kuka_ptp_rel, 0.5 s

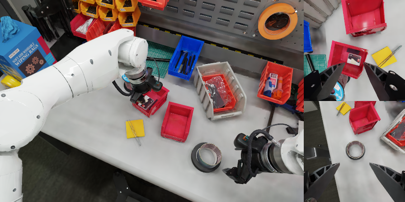R joints -117 38 117 -99 64 35 62, 419 -229 151, 11 30 -95, 94 -34 1, 82. L joints -29 -73 45 -56 -51 15 -67, 585 125 106, 14 -12 -98, -98 11 -16, 50. Camera 193 -34 772, 48 16 -86, 32 -95 0

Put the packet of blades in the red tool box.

R: GRIP(83.0)
L: PTP_REL {A1 6.25, A2 -10.39, A3 0.99, A4 17.85, A5 5.96, A6 -13.50, A7 -12.26}
L: GRIP(49.9)
